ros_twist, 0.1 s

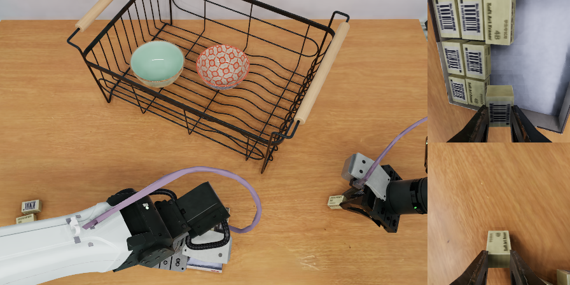R 258 -264 36, 23 59 -77, 91 -41 -4, 19. L 194 54 46, 31 -7 -95, -94 13 -32, 19. Camera 0 -9 721, 49 0 -87, 0 -100 0

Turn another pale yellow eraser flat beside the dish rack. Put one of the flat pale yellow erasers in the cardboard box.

right_twist: {linear: {x: 0.000, y: 0.000, z: 0.000}, angular: {x: 0.00, y: 0.00, z: 0.00}}
right_gripper: {position: 0.012}
left_twist: {linear: {x: -0.006, y: -0.005, z: 0.000}, angular: {x: 0.00, y: 0.00, z: 0.00}}
left_gripper: {position: 0.012}
